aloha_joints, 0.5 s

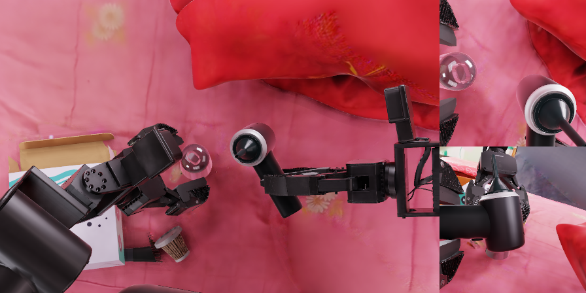R joints 10 -37 0 -109 -79 71 22, 277 -95 114, 13 91 -38, 21 -40 -89, 41. L joints -3 36 -37 -129 4 59 -30, 327 23 57, 28 -59 -76, -91 -42 -1, 63. Camera 169 -7 994, 19 -2 -98, -9 -100 0
[-0.052, 0.622, -0.648, -2.256, 0.076, 1.035, -0.519, 0.77, 0.172, -0.643, -0.006, -1.907, -1.381, 1.242, 0.383, 0.50]

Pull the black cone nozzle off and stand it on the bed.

[0.273, 0.812, -0.406, -2.533, 0.132, 0.665, -0.464, 0.77, 0.172, -0.643, -0.006, -1.907, -1.381, 1.242, 0.383, 0.00]
